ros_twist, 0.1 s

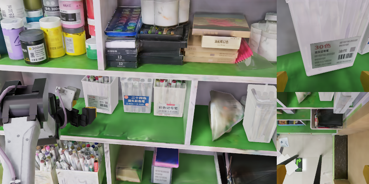R 277 -286 364, 47 -1 -88, 1 -100 1, 94. L 615 322 58, 90 -41 -14, -41 -91 2, 88. Camera -213 21 624, 86 10 -51, 12 -99 0

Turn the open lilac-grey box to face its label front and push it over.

right_twist: {linear: {x: 0.000, y: 0.000, z: 0.000}, angular: {x: 0.00, y: 0.00, z: 0.00}}
right_gripper: {position: 0.094}
left_twist: {linear: {x: 0.145, y: 0.035, z: -0.005}, angular: {x: -0.06, y: -0.01, z: -0.38}}
left_gripper: {position: 0.087}
